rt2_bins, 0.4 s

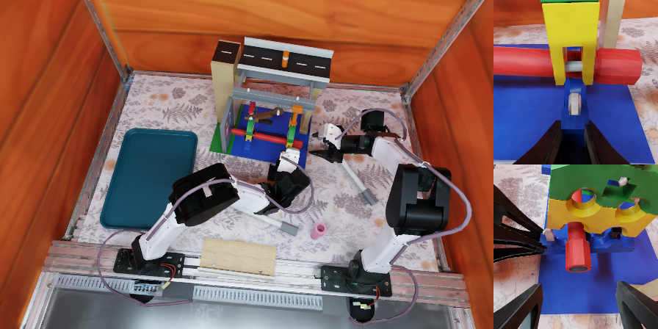R 393 -171 120, 26 82 -51, 96 -15 25, 56. L 367 -88 65, 95 -9 -30, -10 -99 -2, 18. Camera -135 19 940, 47 2 -88, 8 -100 2

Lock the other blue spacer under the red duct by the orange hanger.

0 128 128 128 128 128 128 98 128 128 134 128 128 128 255
